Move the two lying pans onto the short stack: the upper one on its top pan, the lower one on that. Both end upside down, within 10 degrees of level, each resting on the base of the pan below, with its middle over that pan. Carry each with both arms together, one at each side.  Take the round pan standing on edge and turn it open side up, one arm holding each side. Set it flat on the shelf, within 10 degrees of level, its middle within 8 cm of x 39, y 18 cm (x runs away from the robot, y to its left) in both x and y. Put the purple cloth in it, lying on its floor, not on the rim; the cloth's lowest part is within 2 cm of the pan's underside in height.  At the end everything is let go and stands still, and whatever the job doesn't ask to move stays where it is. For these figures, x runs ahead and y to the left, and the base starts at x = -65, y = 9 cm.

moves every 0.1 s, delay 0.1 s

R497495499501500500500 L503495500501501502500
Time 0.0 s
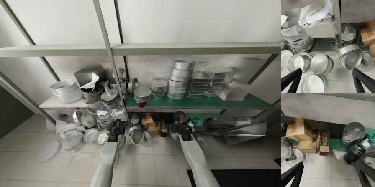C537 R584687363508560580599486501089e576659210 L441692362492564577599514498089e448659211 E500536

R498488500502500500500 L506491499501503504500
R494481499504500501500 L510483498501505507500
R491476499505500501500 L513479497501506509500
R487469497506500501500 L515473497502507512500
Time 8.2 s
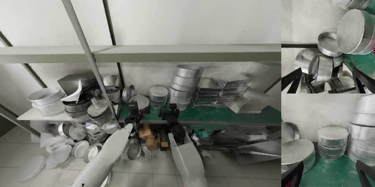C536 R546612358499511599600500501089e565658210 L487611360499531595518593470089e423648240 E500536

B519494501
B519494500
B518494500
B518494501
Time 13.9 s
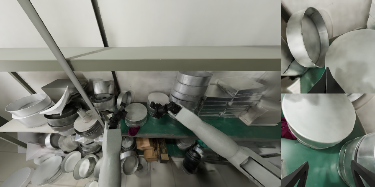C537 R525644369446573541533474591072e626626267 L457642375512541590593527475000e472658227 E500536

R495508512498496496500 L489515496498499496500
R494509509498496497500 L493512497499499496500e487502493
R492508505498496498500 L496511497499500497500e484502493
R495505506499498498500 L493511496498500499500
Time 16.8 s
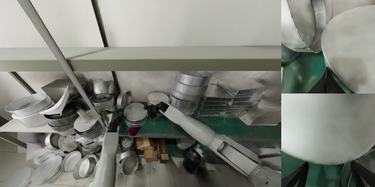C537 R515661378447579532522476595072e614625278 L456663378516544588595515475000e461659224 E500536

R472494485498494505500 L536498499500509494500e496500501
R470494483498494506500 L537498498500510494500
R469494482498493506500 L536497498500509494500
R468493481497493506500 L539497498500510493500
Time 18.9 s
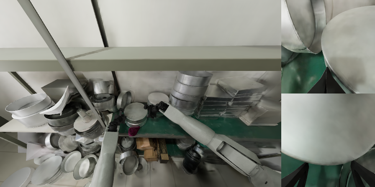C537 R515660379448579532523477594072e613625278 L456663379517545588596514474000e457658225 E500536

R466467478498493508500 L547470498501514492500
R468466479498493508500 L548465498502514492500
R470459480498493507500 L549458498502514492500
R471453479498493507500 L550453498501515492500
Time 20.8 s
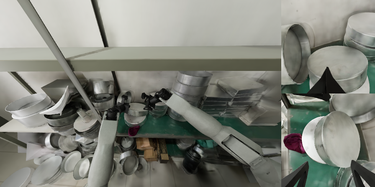C537 R507625372440575527518480596072e615616286 L473627380537542583590507457000e453656238 E500536

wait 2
R502500501 L502501498500500502514
R503500501 L504502495501501504507
R506499502 L506504492501501508509
R508499503 L505505489501501511500
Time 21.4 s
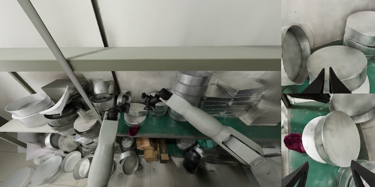C537 R508625372440575527518481596072e616616286 L475627379536543583589512456007e451655237 E500536

R510499504 L506508485501502514514
R511499504 L506509483502502517512e485501486
R512498504 L506510482502502518518e485501486
R513498504 L510510481502502517512
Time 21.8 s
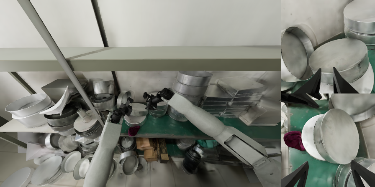C537 R511625373439575526518481596072e618615285 L477629373526548584583534455026e444655234 E500536

R513498504 L513510481501503517517
R512498504 L506509484502502519512
R511498504 L503508488502501519515e485498494
R510498504e509492501 L504508490503501519510e492499496
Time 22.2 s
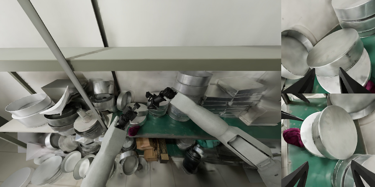C537 R516624373439575526518481596072e621613284 L482633366517552584568556452046e436654231 E500536

R509498505e509491501 L510510490502502517513
R511497507 L514512490501504517509
R510499506 L505511495501502518511e492497502
R507500504 L500505501504501518507e500499503
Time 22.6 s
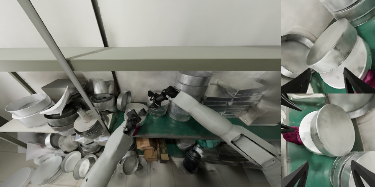C537 R519622375439575527518480596072e624611284 L487638362506553585550572451061e432653231 E500536

R507500503 L507508501503502517509
R506500503 L517515497501504517506
R506500503 L507512502502502518507e502499506
R505500503 L499508507503501518505e509502503
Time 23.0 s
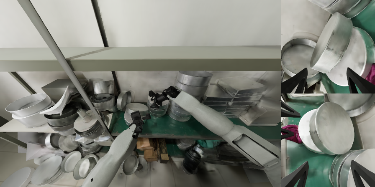C537 R521623375439575527518480596072e625611284 L490643362496550586527584453070e430652234 E500536

R505500503 L507511505502502517507
R505500503 L516516500500504516505
R504500503 L507508502501502510500e515505497
R504500503 L498502506503500509500e522509491
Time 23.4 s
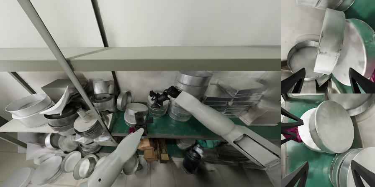C537 R523623375440575526518481596072e626610283 L494647363489547588506588454076e432652236 E500536

R503499503e505493502 L503506503502500509500
R502499502e505493502 L517516496498503509500
R504497504 L507509499499501506500e522508488
R504500504 L500500505502500505507e528510485
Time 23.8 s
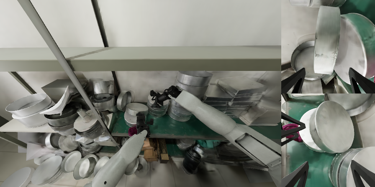C537 R524622376439575526518481597072e627609284 L494650364483544588494589455076e437654235 E500536

R503500503 L505502502502501505507
R502500503 L516513495499503506500
R502500503 L507511498499501506500e520506488
R502500503 L500504502500500505500e523507487
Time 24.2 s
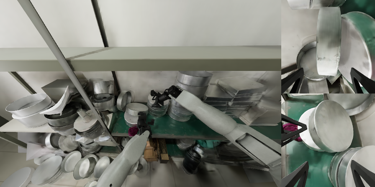C537 R524622376439575526518481596072e627608284 L495650365480539590485589458083e443656232 E500536

R502500503 L504504499
R502500502 L511506495
L503503498
hold
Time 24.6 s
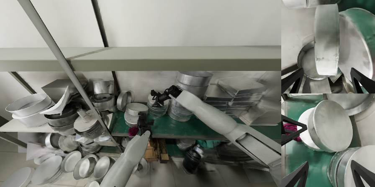C537 R524622376439575526518481596072e628608284 L497651365480540590484589457083e447657230 E500536

hold
hold
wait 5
L500502505
L499504511
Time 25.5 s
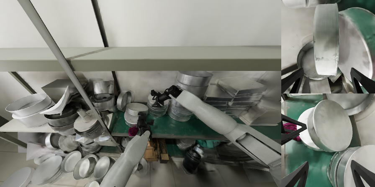C537 R525622377439575527518481596072e628608284 L496651365480540590484589457083e448657230 E500536

L498505516
L498503519e517501505
L498502521501500499500e520501505
L501505519
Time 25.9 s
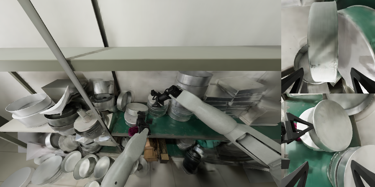C537 R525622377439575527518481596072e628608284 L493653373479539590485589457083e450657232 E500536

L504504510500501499486
L502501505500500499486
L501496503501500499477
L500497502500500500485
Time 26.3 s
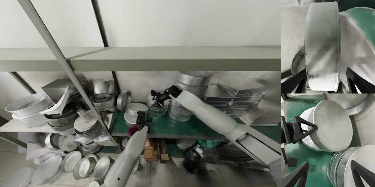C537 R525622377439575527518481596072e628608284 L495656375481540590485589457061e454657233 E500536

L500498501500500500478e508501498
L500498501500500500484e510501497
L501498501500500500481
L500499500500500500481
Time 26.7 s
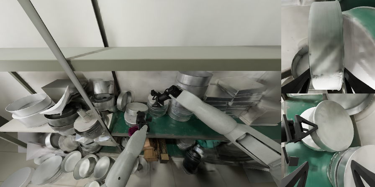C537 R525622377439575527518481596072e628608284 L495655375481541589486589456055e455657233 E500536

L499499500501500500481
hold
L499498498504500499490
L499497496507500498490
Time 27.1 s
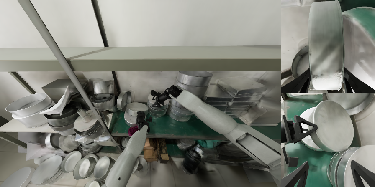C537 R525622377439575527518481596072e628608284 L495655375481539590486590458055e455657231 E500536

L498498492511500496490
L496499488514500495490
L494503483516500495490e509505462
L494508478516500494490e513504458
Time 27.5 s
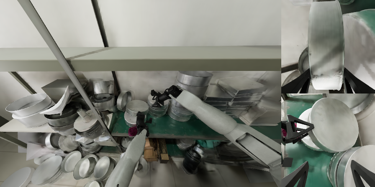C537 R525622377439575527518481596072e628608284 L494653372484520596491597478055e456658222 E500536

L495512474514500493490
L498514475510501494490
L497510483507500497490
L496506488505500498490
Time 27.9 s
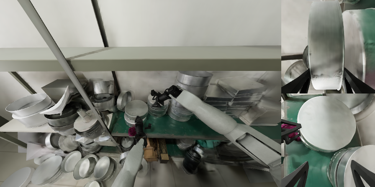C537 R525622377439575527518481596072e628608284 L492659362485507599498600493055e459659209 E500536

L496501491505500498490e508500485
L497501490504500499490e509499486
L499502491
L501501494
